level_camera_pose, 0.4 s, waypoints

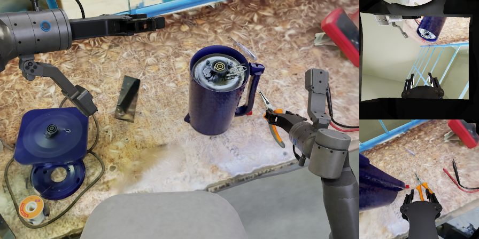R 272 735 467, -6 66 75, 99 14 -4, 41. L -40 403 433, 82 30 49, -57 50 65, 49. Camera 803, 2 85 52, 100 -3 0
R568684367494566575599514496041 L490601358582530549443550565049

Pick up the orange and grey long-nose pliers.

R568685367490576564599505510035 L497598361579540546443524578043
